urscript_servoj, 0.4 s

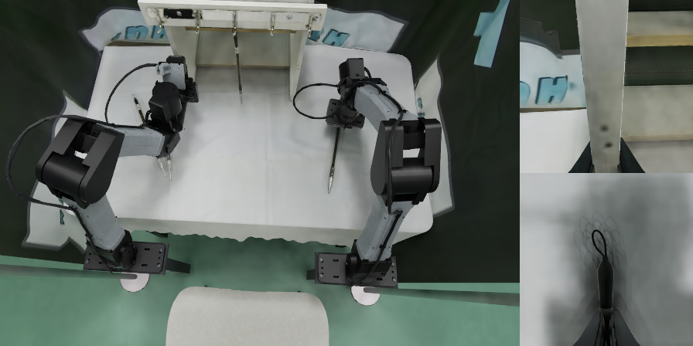R joints 6 118 81 -42 4 15, 421 -265 16, 21 -4 -98, -16 -99 1, 6. L joints -19 110 46 54 -20 -3, 493 191 134, 99 2 -16, 2 -100 -1, 12. Camera -46 -47 871, 32 1 -95, 6 -100 1
servoj([0.1079, 2.0532, 1.4073, -0.7248, 0.0654, 0.2652]) # right
rq_move(239) # right
servoj([-0.3347, 1.9150, 0.8104, 0.9350, -0.3548, -0.0520]) # left
rq_move(225) # left

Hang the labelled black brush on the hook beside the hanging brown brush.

servoj([0.1060, 2.0276, 1.4217, -0.7366, 0.0624, 0.2639]) # right
rq_move(255) # right
rq_move(241) # left
